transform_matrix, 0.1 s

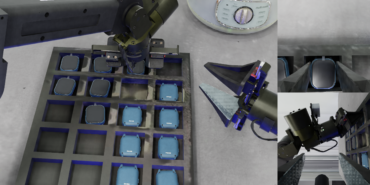R 358 -81 158, 43 90 0, 0 0 -100, 52. L 471 66 42, 42 5 -91, 13 -99 1, 42. Camera -34 -38 625, 58 11 -80, 19 -98 0
right matrix: 0.900 0.000 0.435 0.358 -0.435 0.005 0.900 -0.081 -0.002 -1.000 0.005 0.158; gripper: 0.052
left matrix: 0.899 0.129 0.419 0.471 0.120 -0.992 0.049 0.066 0.422 0.006 -0.907 0.042; gripper: 0.042

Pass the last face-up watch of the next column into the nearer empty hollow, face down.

right matrix: 0.900 -0.001 0.435 0.358 -0.435 0.005 0.900 -0.081 -0.003 -1.000 0.004 0.158
left matrix: 0.900 0.123 0.419 0.471 0.114 -0.992 0.046 0.066 0.421 0.006 -0.907 0.041; gripper: 0.028
